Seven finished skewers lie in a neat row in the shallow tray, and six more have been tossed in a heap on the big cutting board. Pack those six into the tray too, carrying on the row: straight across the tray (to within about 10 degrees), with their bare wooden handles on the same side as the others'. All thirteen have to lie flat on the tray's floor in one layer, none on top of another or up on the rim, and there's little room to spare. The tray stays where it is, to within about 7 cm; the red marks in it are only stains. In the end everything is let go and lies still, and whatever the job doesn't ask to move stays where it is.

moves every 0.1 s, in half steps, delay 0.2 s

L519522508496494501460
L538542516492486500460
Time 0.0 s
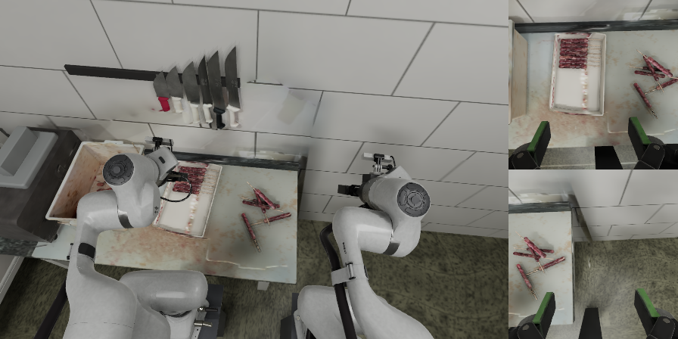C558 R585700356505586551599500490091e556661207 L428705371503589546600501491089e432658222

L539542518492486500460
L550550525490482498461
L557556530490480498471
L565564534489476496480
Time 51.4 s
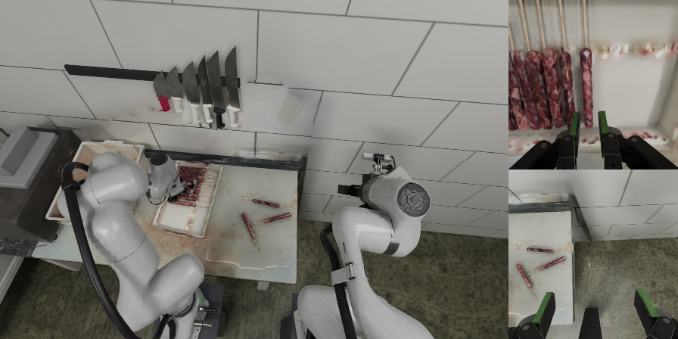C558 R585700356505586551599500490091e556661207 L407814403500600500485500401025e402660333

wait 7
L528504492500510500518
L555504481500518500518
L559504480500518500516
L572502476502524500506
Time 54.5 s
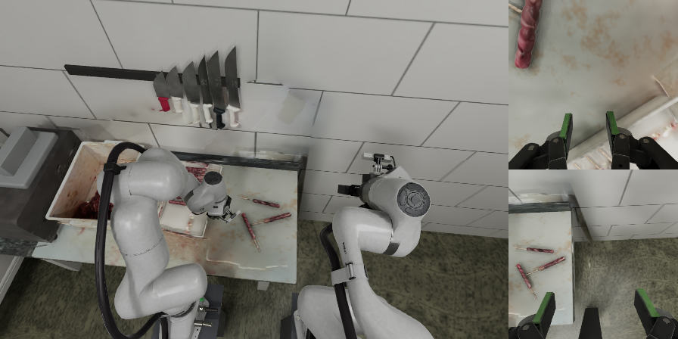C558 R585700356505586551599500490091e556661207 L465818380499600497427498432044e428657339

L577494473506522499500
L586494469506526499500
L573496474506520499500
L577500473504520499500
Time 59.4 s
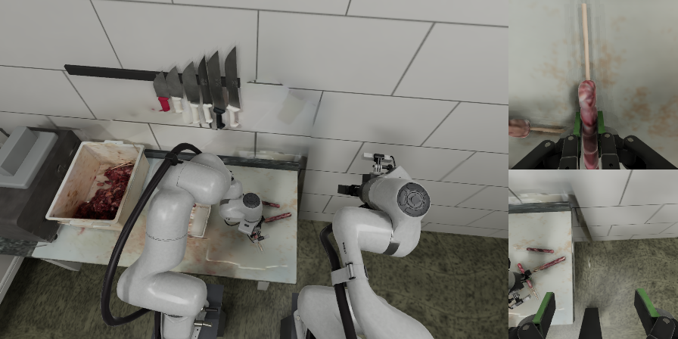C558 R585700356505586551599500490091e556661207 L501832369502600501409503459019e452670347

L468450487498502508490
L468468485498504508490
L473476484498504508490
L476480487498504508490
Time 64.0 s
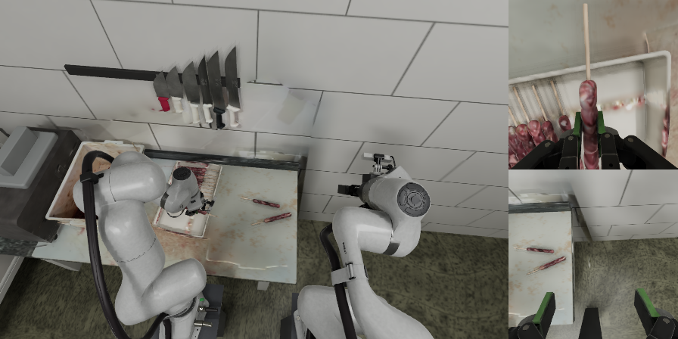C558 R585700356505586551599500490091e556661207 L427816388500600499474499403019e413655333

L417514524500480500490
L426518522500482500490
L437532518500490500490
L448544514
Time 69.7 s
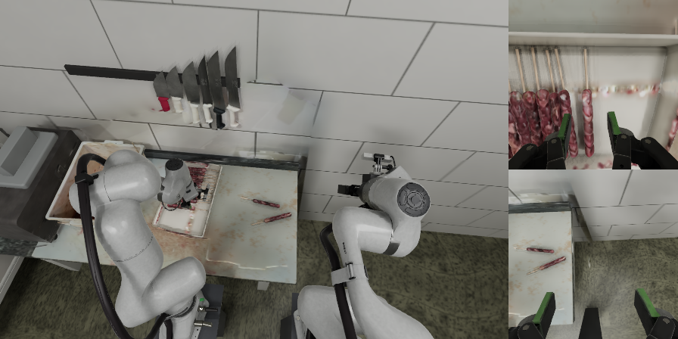C558 R585700356505586551599500490091e556661207 L426816395500600497489497401047e413657335

L577498495506488499500
L585498493506486499500
L570496496506488499500
L572496497506488499500
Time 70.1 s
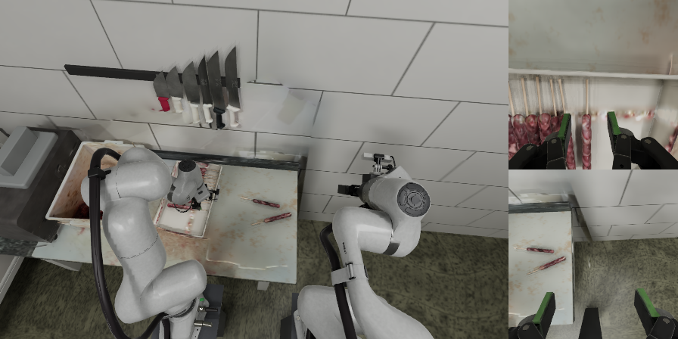C558 R585700356505586551599500490091e556661207 L440816394500600497493497400047e420657337

L577496495506486499500
L587496493506486499500
L573496495506488499500
L577496495506488499500
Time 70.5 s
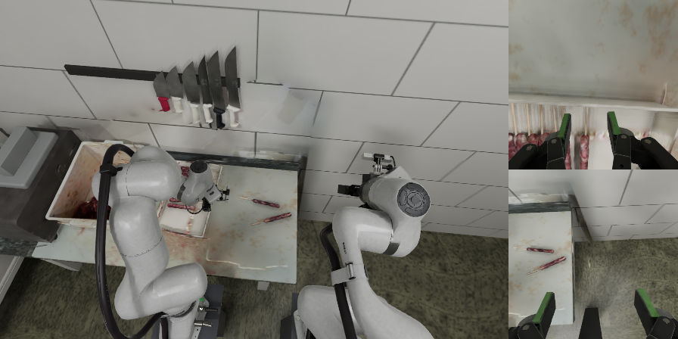C558 R585700356505586551599500490091e556661207 L450817392500600497497497400047e425657338

L578496498506488499500
L586496497506486499500
L571496500506488499500
L575498503506488499500
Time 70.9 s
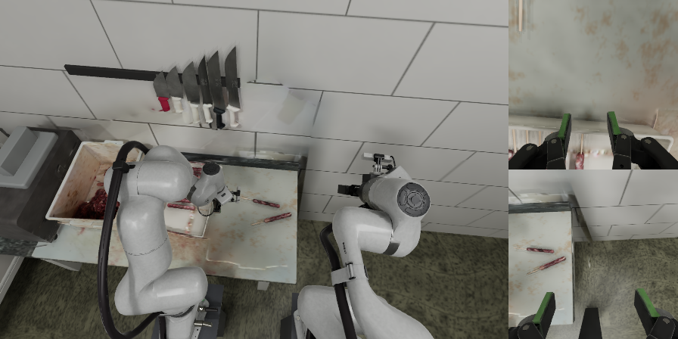C558 R585700356505586551599500490091e556661207 L463817390499600497502497400047e433657339

L578498506506486499500
L589500506506486499500
L574502507506488499500
L576504506504488499500
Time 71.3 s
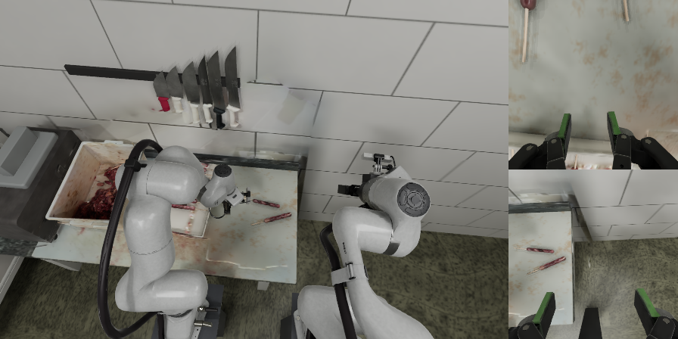C558 R585700356505586551599500490091e556661207 L473816388499600498506498400047e439657339

L581508504504488499500
L589510504502486498500
L573512505502488500500
L577514504502488500500
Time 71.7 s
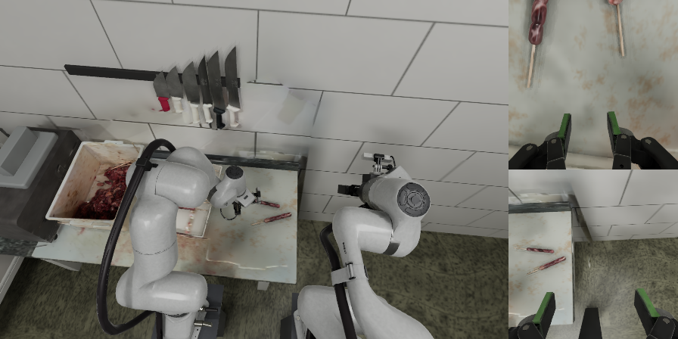C558 R585700356505586551599500490091e556661207 L487816387500600499510499401047e446657338

L581516502502488502500
L591516503500486502500
L574516505500488502500
L578516506500488502500
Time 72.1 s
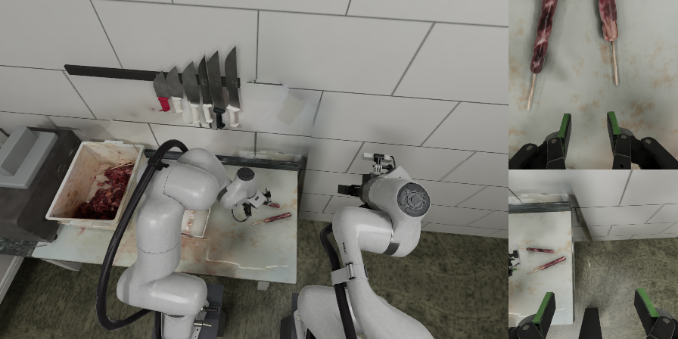C558 R585700356505586551599500490091e556661207 L498816386500600499514499401047e452659338

L583516505502486500500
L593516503502486500500
L577516502502488500500
L581518502500488502500
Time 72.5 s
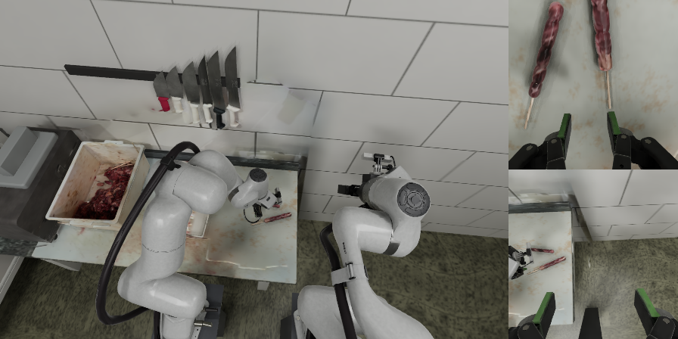C558 R585700356505586551599500490091e556661207 L510816384500600500519500402047e458661338

L581520504500488502500
L583522505500486500500
L578524506500488500500
L564532505500490500500
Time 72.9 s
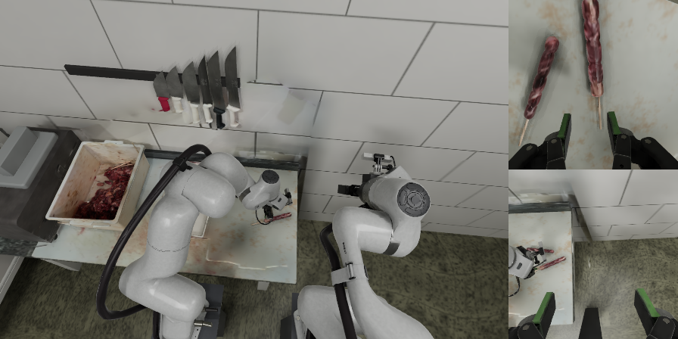C558 R585700356505586551599500490091e556661207 L521817383500600499523499403047e463664338

L549538508502492500500
L537542510502492500500
L528542512502492502500
L524538513502494502500
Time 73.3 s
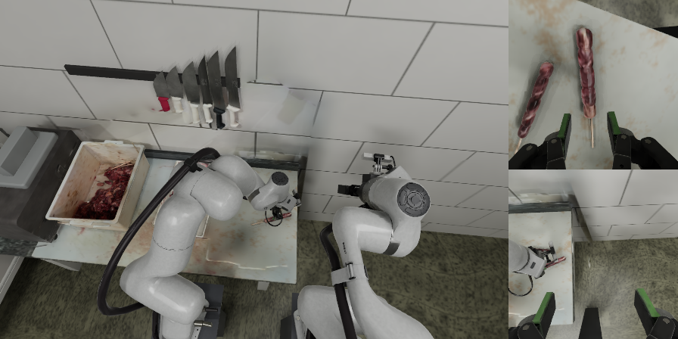C558 R585700356505586551599500490091e556661207 L528820382500600499525499403047e467667339

L522532513502494500500
L520530512
L520528512
L520528512504494501500
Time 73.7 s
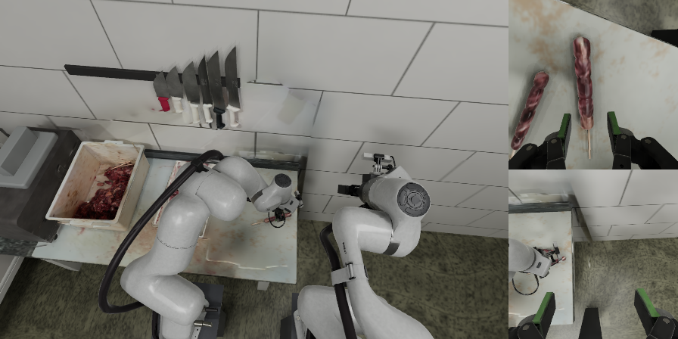C558 R585700356505586551599500490091e556661207 L530823382500600498526498403047e470670340

L516524513
L514520513
L510516512
L507514514
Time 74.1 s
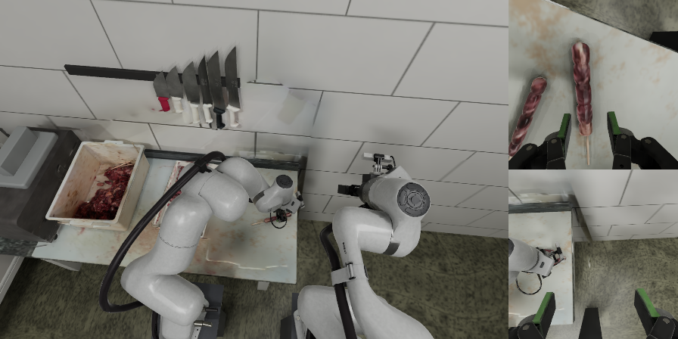C558 R585700356505586551599500490091e556661207 L532824382500600498527499404047e471672340

L505514513
L505514513
L506512509
L507510506
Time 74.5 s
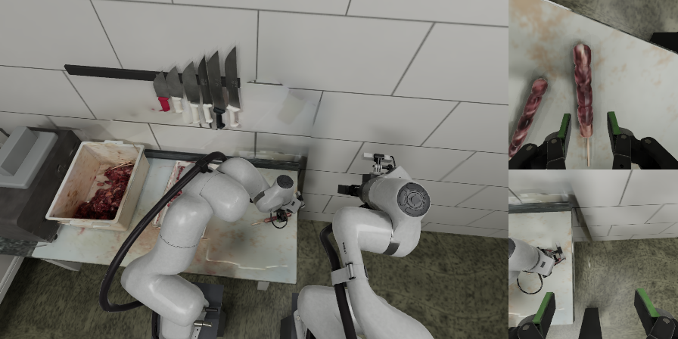C558 R585700356505586551599500490091e556661207 L532825382499600499528499404047e472672340

L505506503
L504502503
hold
L499498504
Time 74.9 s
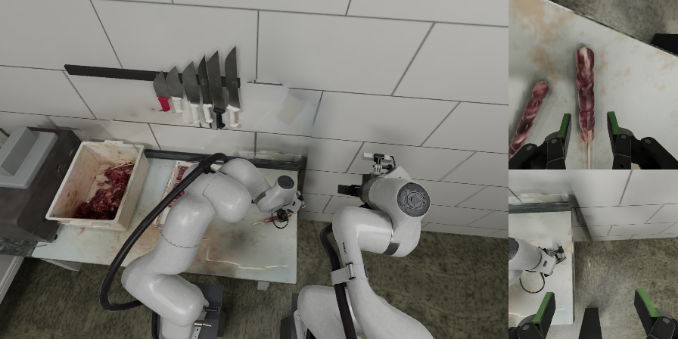C558 R585700356505586551599500490091e556661207 L533827383499600499529500404047e473674340

hold
hold
hold
hold
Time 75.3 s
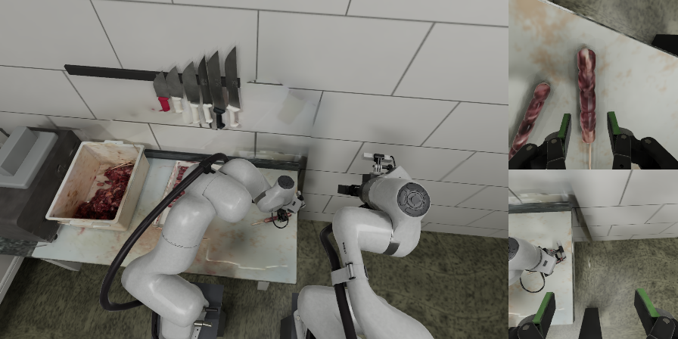C558 R585700356505586551599500490091e556661207 L533826383499600500528500404047e473674340

hold
L500524498
L504550501498502500500
L504564501
L505570503
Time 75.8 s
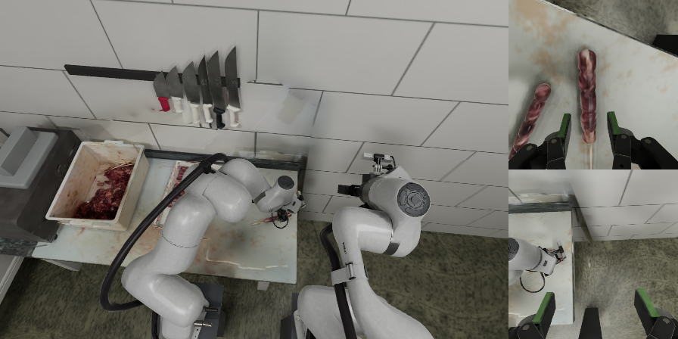C558 R585700356505586551599500490091e556661207 L532829383499600500528500404047e473676341

L507552504
L509530506
L511512506
L511502508
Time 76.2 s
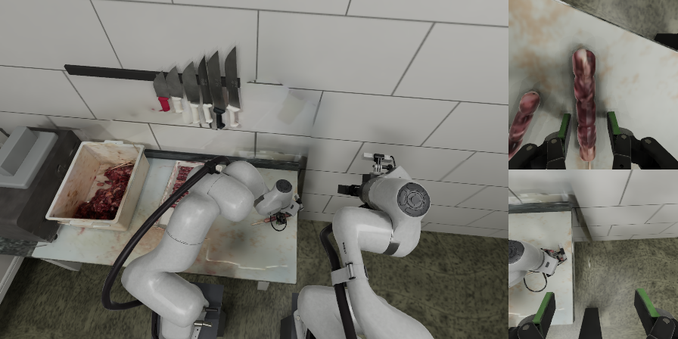C558 R585700356505586551599500490091e556661207 L532836383500600499528499404047e474680343

L507500507502502500460
L505502505502502502460
L502504502502502502460
L502504500500500502466
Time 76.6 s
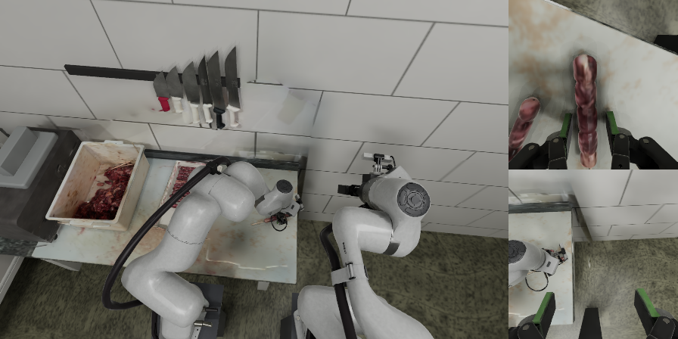C558 R585700356505586551599500490091e556661207 L533836384500600500528500404034e475681343

L500488500500500502476
L498472498500500502478
L498448498498500502479
L496426497498500502479
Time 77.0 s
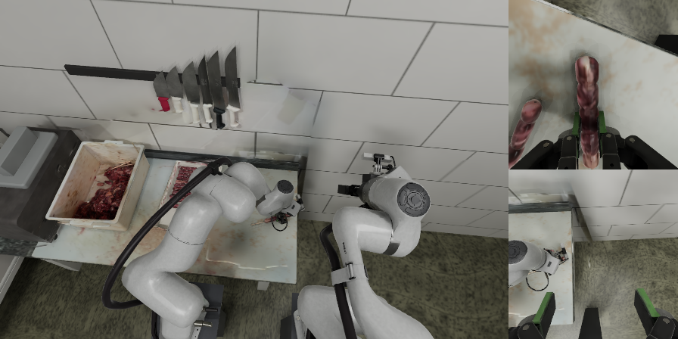C558 R585700356505586551599500490091e556661207 L534836384500600500527500404021e475681343

L495414495
L488412489
L481430482
L478452477493498503490
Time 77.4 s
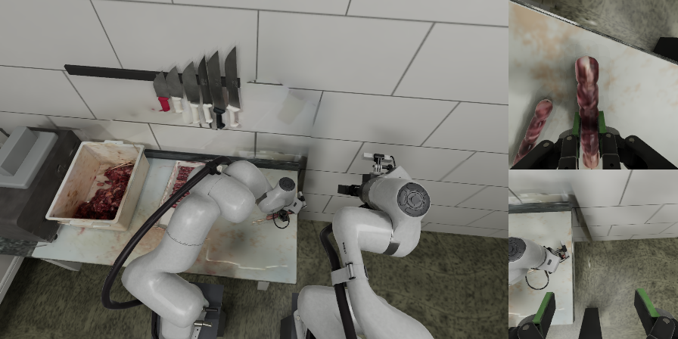C558 R585700356505586551599500490091e556661207 L536829386500600502527502404021e475678342

L477468475493498503490
L479476473493498503490
L481478476493498503490
L482478478494498501490
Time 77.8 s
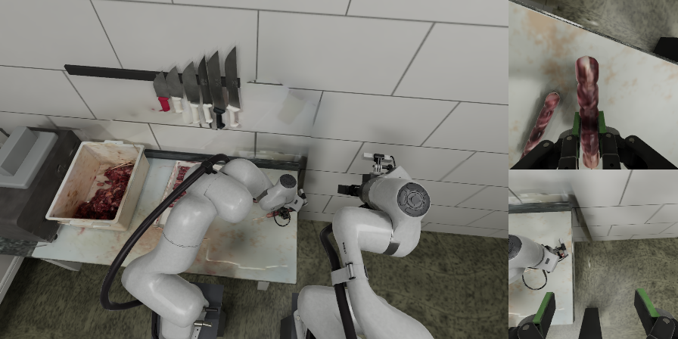C558 R585700356505586551599500490091e556661207 L535826386500600502527502404021e473674340

L485478483494498501490
L488482487
L493488494
L498496498
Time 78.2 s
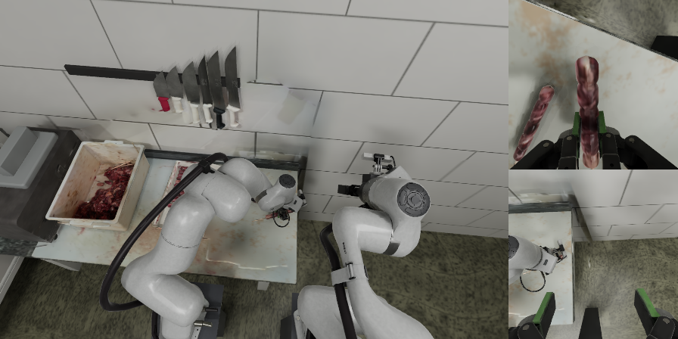C558 R585700356505586551599500490091e556661207 L533823384499600500528500404021e472672340

hold
L504506501
L504506501
L504506503
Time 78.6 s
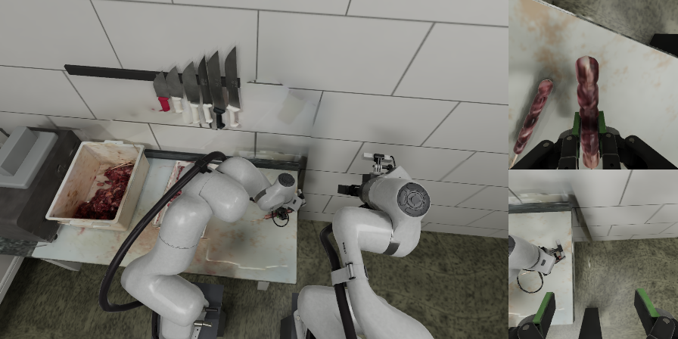C558 R585700356505586551599500490091e556661207 L533822383499600499528500404021e471671340

L504506503
L504506503
L504506503
L504506503
L504506503
L481494504500484500490
L456482505500468500490
L431474506502454500490
L413462505504446501490
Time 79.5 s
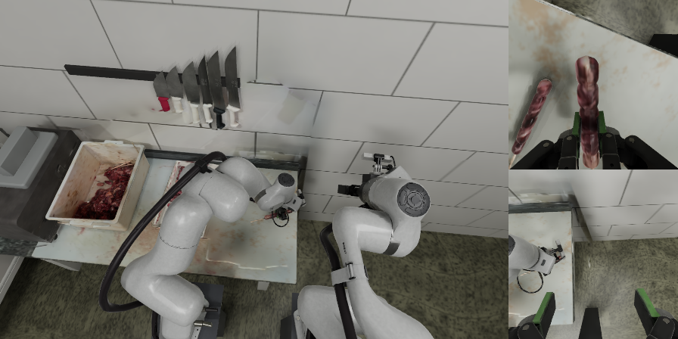C558 R585700356505586551599500490091e556661207 L531823384499600498535498406021e470670339

L405456503504442501490
L406452499504440499490
L405454497506438499490
L405460497507438497490
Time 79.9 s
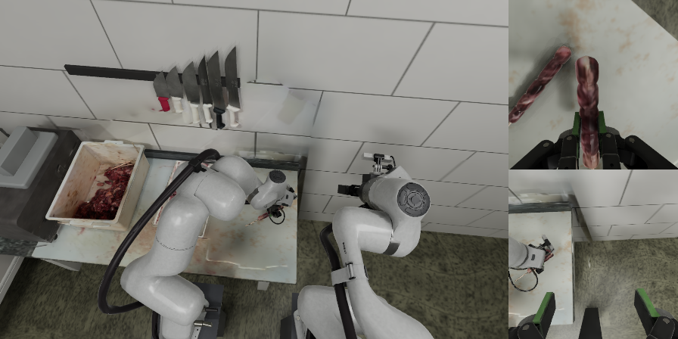C558 R585700356505586551599500490091e556661207 L518820385498600497559498419021e466666338

L405466495507438497490
L405470495507438497490
L405474497506438499490
L407476497506440499490
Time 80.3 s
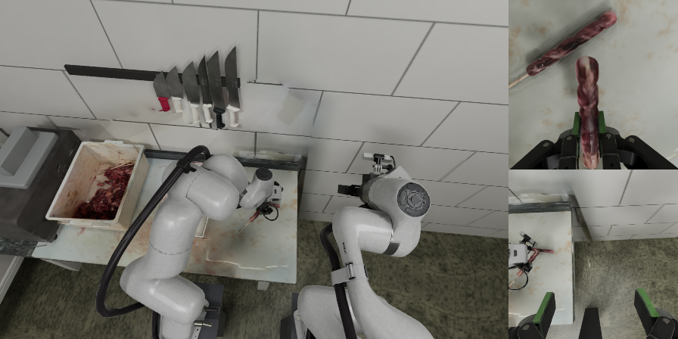C558 R585700356505586551599500490091e556661207 L506818385498600496577499437021e463661336

L409478497507440497490
L409478497507440497490
L408480499507438497490
L408480499506438499490
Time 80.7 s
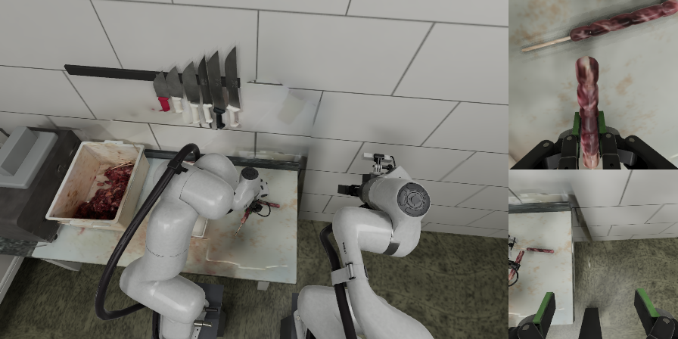C558 R585700356505586551599500490091e556661207 L491818385499600496594500465021e458658335

L410478500506438499490
L412478500506440499490
L412478502506440499490
L412478502508440500490
